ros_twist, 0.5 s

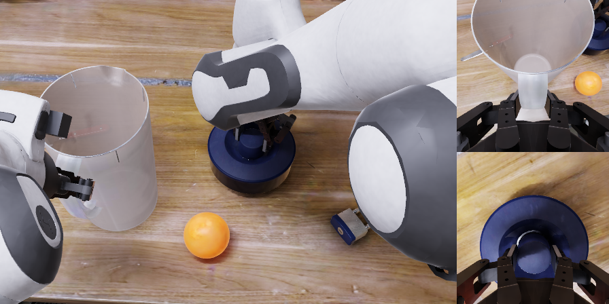R 577 -40 82, -2 2 -100, -42 -91 -1, 43. L 379 214 239, 46 -9 -88, -20 -98 0, 30. Camera 7 -21 885, 56 2 -83, 4 -100 0

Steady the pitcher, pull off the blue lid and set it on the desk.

right_twist: {linear: {x: 0.000, y: -0.002, z: -0.019}, angular: {x: 0.00, y: -0.01, z: 0.00}}
right_gripper: {position: 0.003}
left_twist: {linear: {x: 0.000, y: 0.000, z: 0.000}, angular: {x: 0.00, y: 0.00, z: 0.00}}
left_gripper: {position: 0.000}
